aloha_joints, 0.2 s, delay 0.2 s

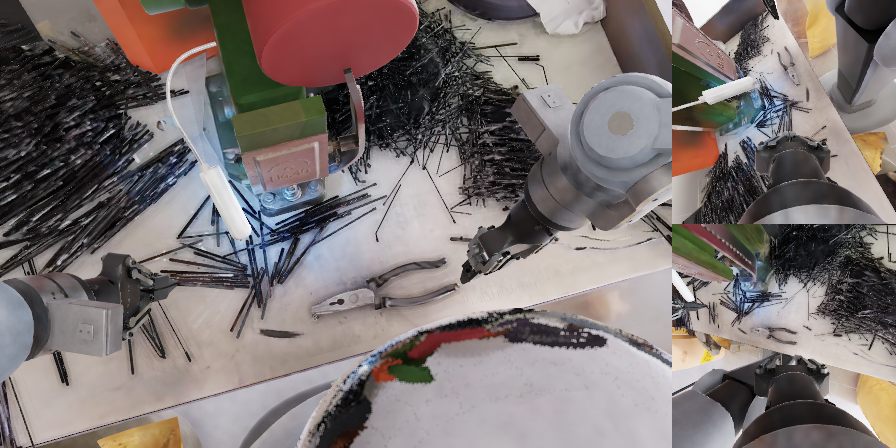R joints -109 -23 55 136 153 -34 37, 210 -162 112, -14 31 -94, 14 -93 -33, 30. L joints 76 -24 -27 -131 13 11 65, 301 184 74, 20 -43 -88, -88 31 -35, 3. Camera 89 37 943, 26 -7 -96, -26 -97 0
[1.332, -0.421, -0.479, -2.278, 0.219, 0.192, 1.126, 0.03, -1.897, -0.404, 0.952, 2.368, 2.678, -0.600, 0.647, 0.29]

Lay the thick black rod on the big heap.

[1.017, -0.477, -0.309, -2.130, 0.222, 0.353, 1.307, 0.00, -1.776, -0.387, 0.824, 2.370, 2.684, -0.590, 0.643, 0.29]
